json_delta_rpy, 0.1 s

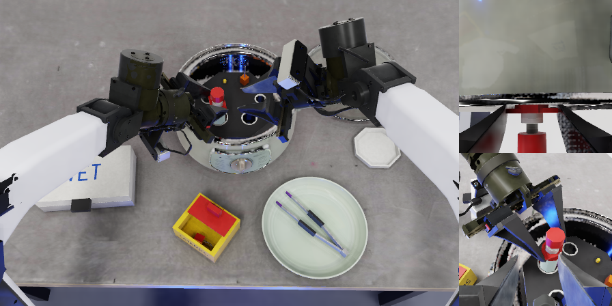R 394 -4 199, 15 85 -50, 99 -16 3, 35. L 425 51 143, 49 -67 -56, 80 60 -1, 44. Camera -1 5 754, 47 2 -88, 4 -100 0

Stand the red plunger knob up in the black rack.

{"right": {"position": {"x": 5.4, "y": 5.1, "z": 1.8}}, "left": {"grip": 0.34}}
